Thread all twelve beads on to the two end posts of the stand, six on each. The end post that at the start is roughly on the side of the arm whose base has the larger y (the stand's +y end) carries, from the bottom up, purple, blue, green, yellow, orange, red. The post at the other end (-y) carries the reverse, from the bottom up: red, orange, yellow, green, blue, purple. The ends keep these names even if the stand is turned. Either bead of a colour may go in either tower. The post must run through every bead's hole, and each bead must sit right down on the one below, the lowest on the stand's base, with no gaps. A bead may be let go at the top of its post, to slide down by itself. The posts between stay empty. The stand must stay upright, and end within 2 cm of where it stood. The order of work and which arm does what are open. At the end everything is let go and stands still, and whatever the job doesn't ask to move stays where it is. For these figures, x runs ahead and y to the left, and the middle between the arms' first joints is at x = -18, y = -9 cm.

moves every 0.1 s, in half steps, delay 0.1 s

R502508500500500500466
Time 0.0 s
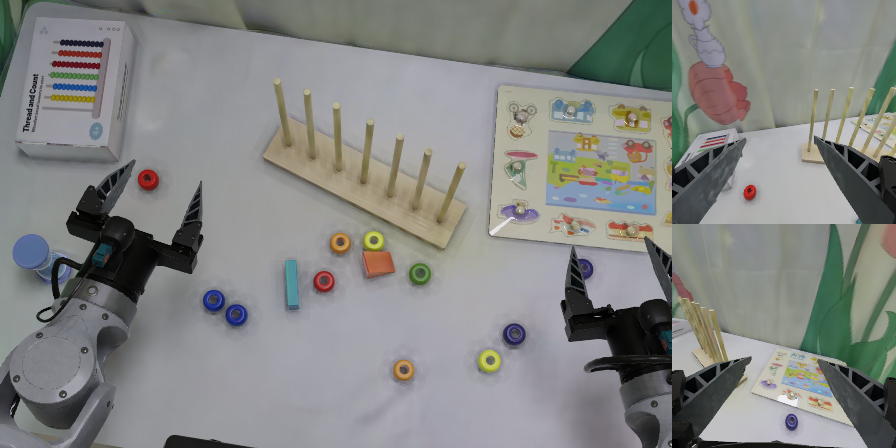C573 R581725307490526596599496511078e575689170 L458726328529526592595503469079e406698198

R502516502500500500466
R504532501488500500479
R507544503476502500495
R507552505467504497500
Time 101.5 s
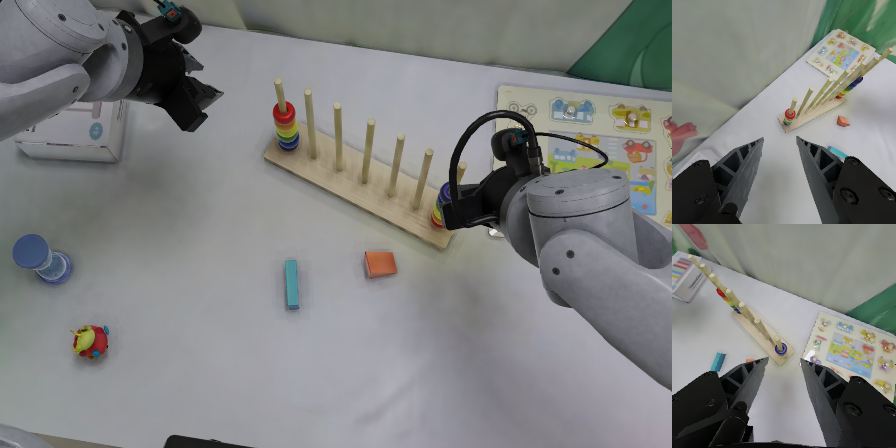C573 R546716320487587547597501525037e610658234 L471713349541586529558500418038e391631280

R527484479
R522488484
R518490487
R514490489
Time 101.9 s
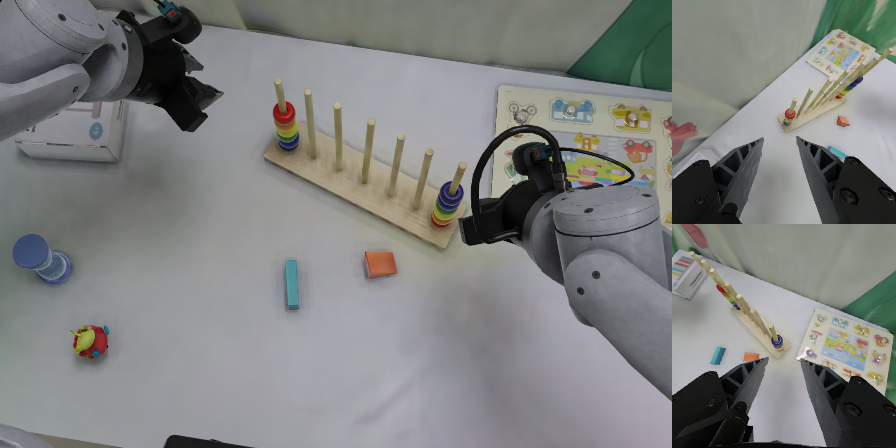C573 R550714316487587548597501525037e611656227 L471713349541586529558500418038e391631280

R513490492
R511492492
R511492492
R511492492
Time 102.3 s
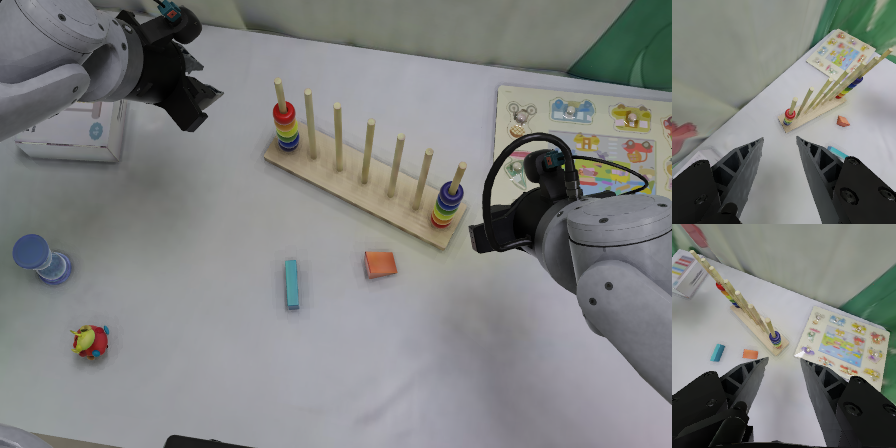C573 R552713314487587548597501525037e612655224 L471713349541586529558500418038e391631280

R509492494
R506496499
R502496502
hold
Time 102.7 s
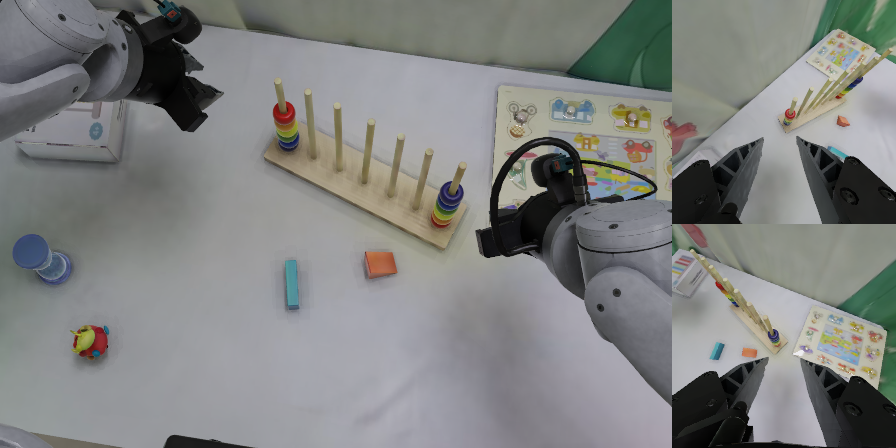C573 R553713313488587548597500525037e612654222 L471713349541586529558500418038e391631280

hold
hold
hold
hold
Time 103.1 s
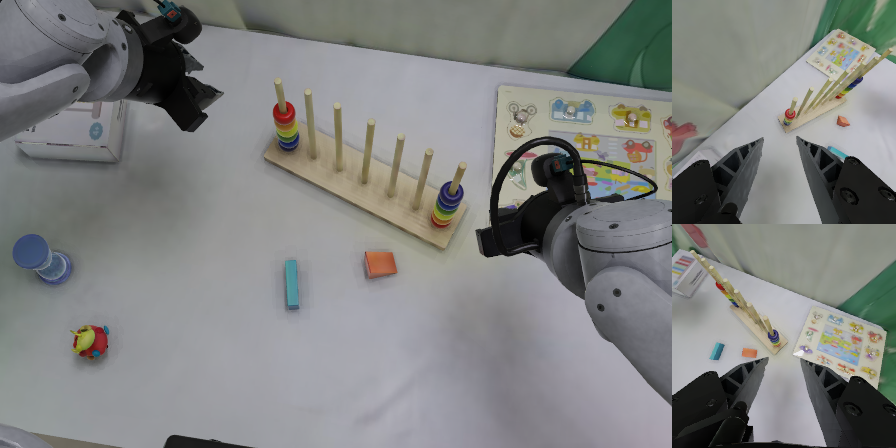C573 R553713314488587548597500525037e612654222 L471713349541586529558500418038e391631280

hold
hold
hold
hold
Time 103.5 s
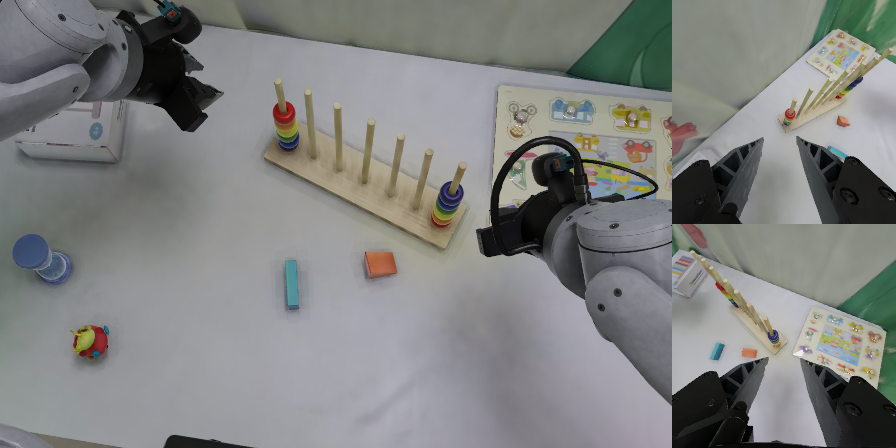C573 R553713314488587548597500525037e612654222 L471713349541586529558500418038e391631280

hold
hold
hold
hold
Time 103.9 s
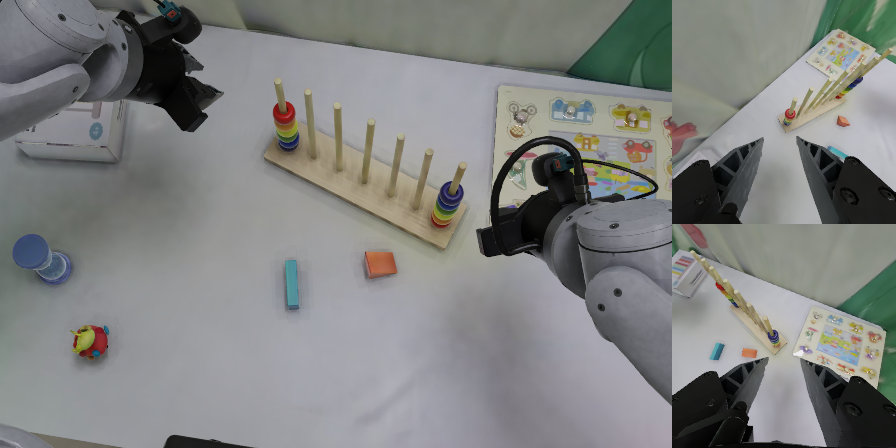C573 R553713314488587548597500525037e612654222 L471713349541586529558500418038e391631280

done
